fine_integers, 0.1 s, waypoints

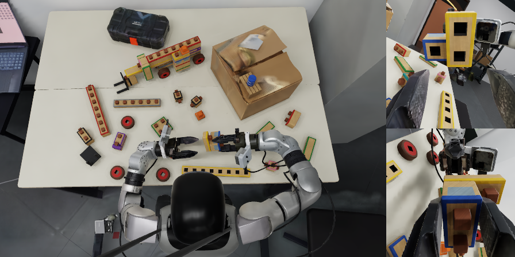R 250 -70 165, 1 97 -26, 51 22 83, 31. L 251 3 143, 0 -97 25, -86 12 49, 57. Camera 14 3 1034, 32 0 -95, -2 -100 -1
25006,-6970,16491,-6072,-21907,-16841,3119,25139,266,14291,11955,-6837,8844,5671

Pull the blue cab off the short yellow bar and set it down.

25005,-7029,16515,-6041,-21917,-16839,0,24979,-19,14621,11786,-6897,8808,5594
